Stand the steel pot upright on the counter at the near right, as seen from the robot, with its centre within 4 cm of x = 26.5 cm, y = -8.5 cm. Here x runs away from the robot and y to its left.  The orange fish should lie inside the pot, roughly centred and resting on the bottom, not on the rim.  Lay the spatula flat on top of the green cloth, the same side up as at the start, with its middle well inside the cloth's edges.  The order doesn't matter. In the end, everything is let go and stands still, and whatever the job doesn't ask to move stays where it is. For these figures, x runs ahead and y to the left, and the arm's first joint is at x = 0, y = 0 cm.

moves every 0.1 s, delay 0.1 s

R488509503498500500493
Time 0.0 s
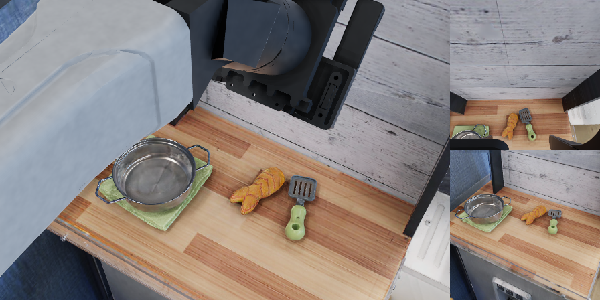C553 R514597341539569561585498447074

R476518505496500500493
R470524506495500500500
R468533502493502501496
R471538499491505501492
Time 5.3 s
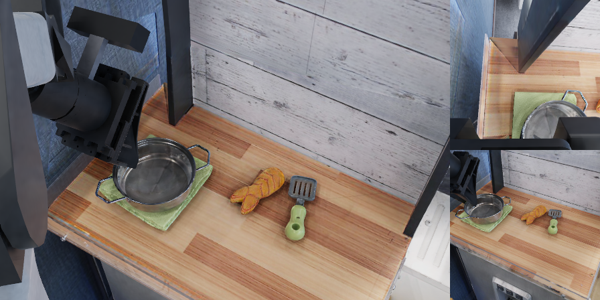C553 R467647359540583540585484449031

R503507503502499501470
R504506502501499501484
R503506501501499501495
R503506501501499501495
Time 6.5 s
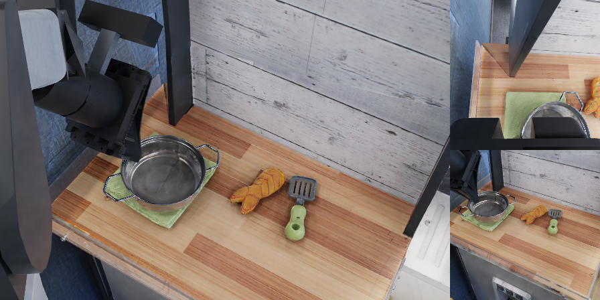C553 R471643357540583539584484448005

R498480501
R498481502503498501496
R498486502
R499494501
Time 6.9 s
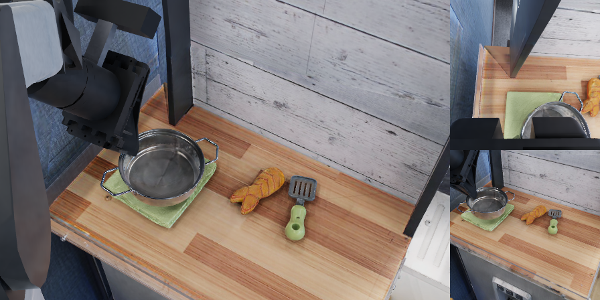C553 R470638358539582542585486449005

hold
R500503498
R500503499
R500503500
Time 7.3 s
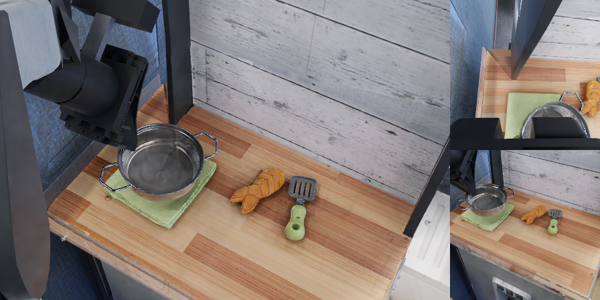C553 R470638358538582542585486450005

R500503500
R500503500
R500502500
R500502500
R500502500
R500502500
R512503491499503500496
R524503483499505500496
R536503474499508500496
R530500478501506500496
R528496481503505500496
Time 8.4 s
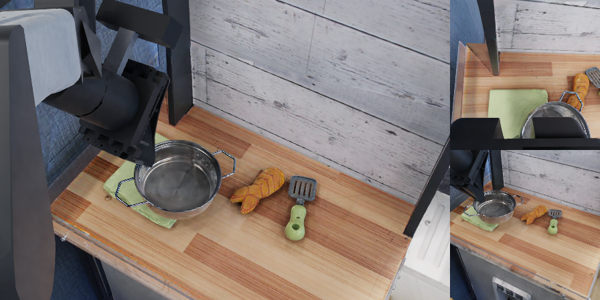C553 R479640351541584536581484444005

R527496482504505500496
R534498478503506500496
R527499484503505500496
R526498485503504500496
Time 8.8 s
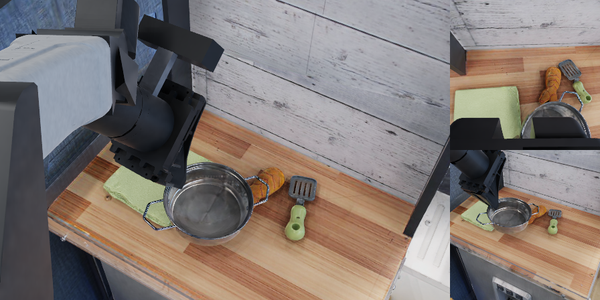C553 R488639343544584532577484438005

R527499485504504500496
R534499480504506500496
R527498485504504499496
R526499486504503499496
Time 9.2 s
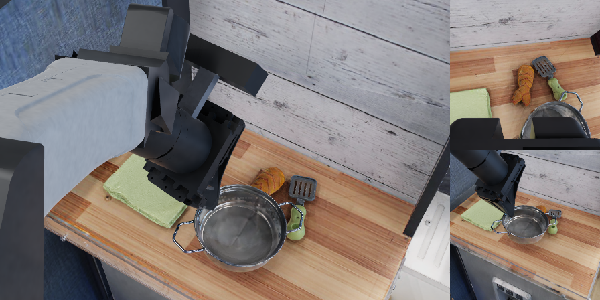C553 R498639336546584529572484433005

R527499485504503499496
R534500480504506499496
R527499485503504499496
R521506489503502499496
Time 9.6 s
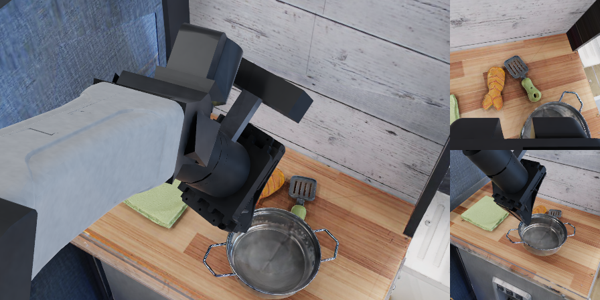C553 R507640329547584526567484428005

R517512493504500499496
R517516492504500499496
R516514493503500499496
R514509499504500498496
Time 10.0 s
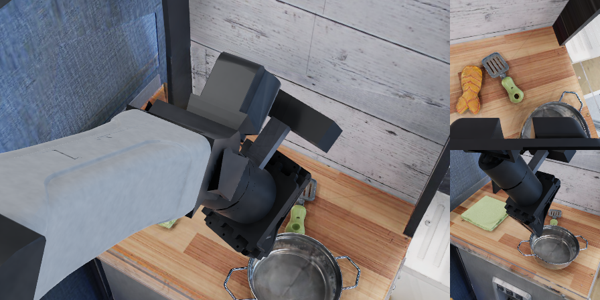C553 R511644324547585524566485427005

R512507502505500498496
R508509502504500498496
R505511502
R503513502
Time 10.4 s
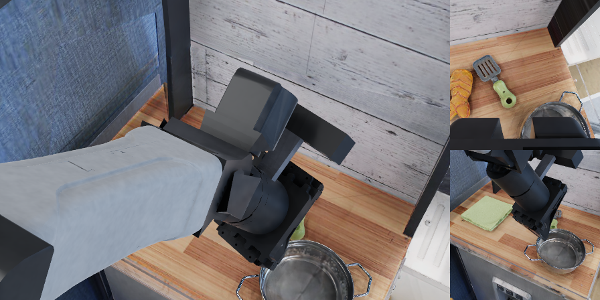C553 R513645324548584527566486426005

R503514502
R502515501
R502514500
R501512499500501500524
